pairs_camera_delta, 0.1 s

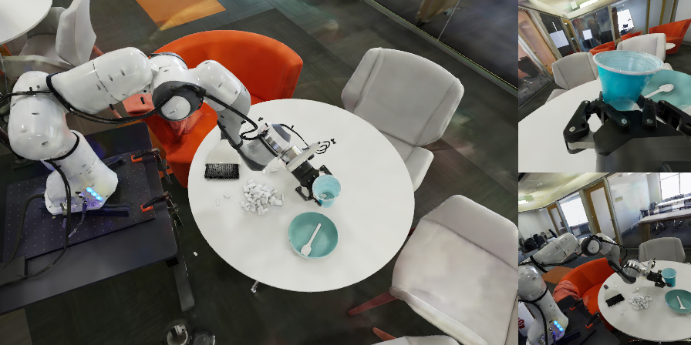R 244 91 1102, 65 74 -17, -76 64 -16, 72. Camera 1062, 2 -56 -83

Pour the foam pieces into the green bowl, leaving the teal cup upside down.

position x=+11 y=+16 z=-45 rotation rx=+7.3 ry=+8.7 rz=-1.0 grip=-1
